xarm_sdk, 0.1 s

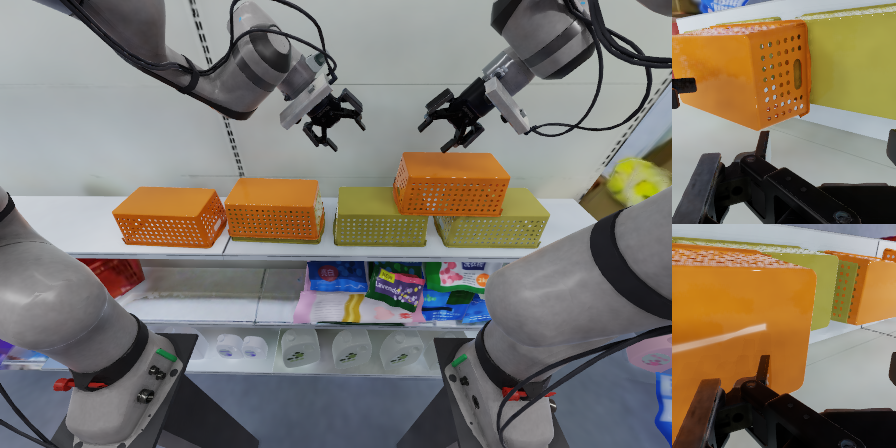R 442 -282 306, 0 64 -77, -5 77 64, 88. L 456 -82 303, 2 -64 -77, 3 77 -64, 88. Camera -210 -63 643, 72 2 -69, 2 -100 -1
right.set_servo_cartesian([441.8, -281.8, 305.9, 140.3, 1.8, -178.0])
right.set_gripper_position(850)
left.set_servo_cartesian([456.4, -82.3, 302.5, -140.0, 2.0, 179.1])
left.set_gripper_position(850)

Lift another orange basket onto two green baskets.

right.set_servo_cartesian([442.7, -233.7, 304.5, 140.1, 1.7, -178.8])
left.set_servo_cartesian([444.0, -21.6, 302.9, -140.4, 1.5, 178.8])
